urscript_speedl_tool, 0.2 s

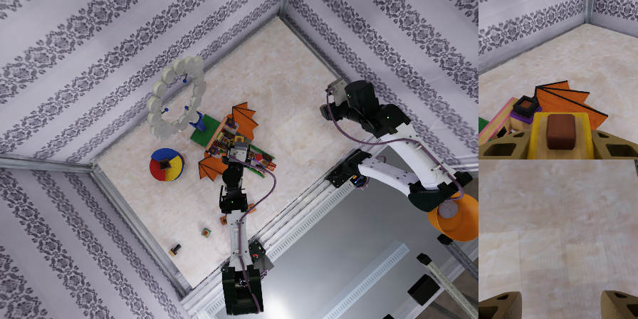R 335 769 296, -22 82 52, 84 -11 53, 48. L -8 767 151, 11 27 96, 99 3 -12, 31. Camera 950, -1 99 11, 100 1 0

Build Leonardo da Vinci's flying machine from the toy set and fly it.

speedl(in_tool([0.000, 0.000, 0.000, 0.00, 0.00, 0.00]), a=5) # right
rq_move(128) # right
speedl(in_tool([-0.010, -0.022, -0.013, 0.04, 0.06, -0.01]), a=5) # left
rq_move(255) # left
